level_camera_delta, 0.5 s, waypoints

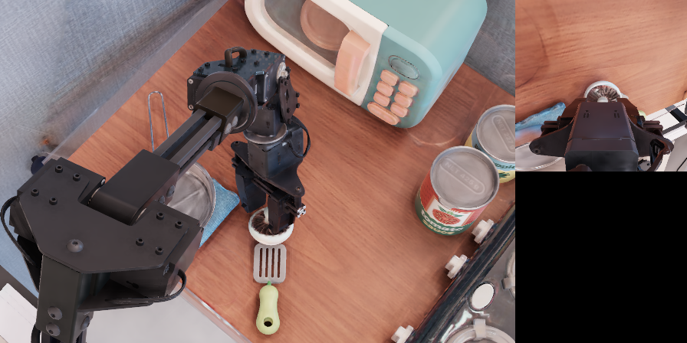R 10 727 256, 4 89 -45, 63 -37 -68, 35. Camera 767, 0 93 38, 100 0 0

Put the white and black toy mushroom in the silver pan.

R502500499500501499501
